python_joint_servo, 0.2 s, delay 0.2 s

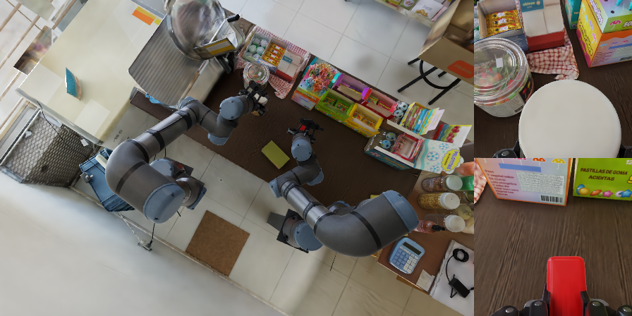R joints -39 -94 -145 -10 65 48, 450 -168 63, 53 -2 -85, -3 -100 0, 27. L joints -103 -86 -133 -17 86 6, 465 77 185, 53 -20 -82, -34 -94 0, 71. Camera 12 -10 1330, 15 6 -99, 39 -92 0
right.servo_j([-0.674, -1.647, -2.527, -0.183, 1.138, 0.840])
right.gripper.move(0.027)
left.servo_j([-1.790, -1.501, -2.314, -0.299, 1.494, 0.103])
left.gripper.move(0.071)

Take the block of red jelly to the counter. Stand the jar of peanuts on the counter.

right.servo_j([-0.664, -1.807, -2.538, -0.013, 1.133, 0.852])
right.gripper.move(0.000)
left.servo_j([-1.824, -1.685, -2.367, -0.053, 1.500, 0.098])
left.gripper.move(0.031)
